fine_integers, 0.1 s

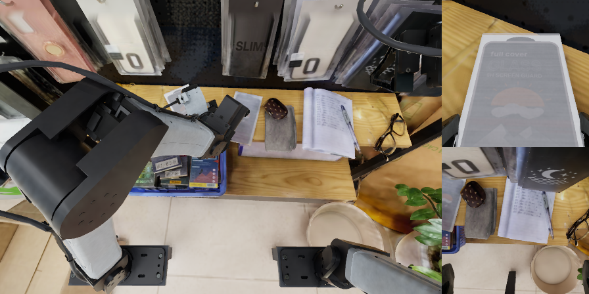R 273 -272 753, 46 2 -89, 2 -100 -1, 98. L 389 96 465, 73 45 -51, 52 -85 -1, 86. Camera 53 3 1000, 40 1 -92, 1 -100 0
27267,-27170,75285,-30371,-252,-7403,9809,38922,9578,46489,-24243,-6765,-13676,8606

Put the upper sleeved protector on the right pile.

27261,-27166,75287,-30370,-254,-7402,9820,38536,9196,48540,-24442,-6687,-13540,8108
